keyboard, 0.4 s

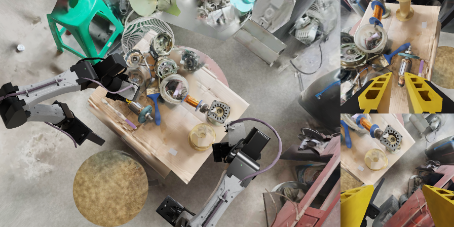R 219 1063 110, 7 94 33, 99 -12 11, 94. L -144 1165 317, 57 80 -18, -41 9 -91, 22. Camera 1304, 0 98 21, 100 0 0

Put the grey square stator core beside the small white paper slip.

R> a13 f20 w31 k4 q15 l2 L> d12 r15 w23 k6 q5 l9 x1
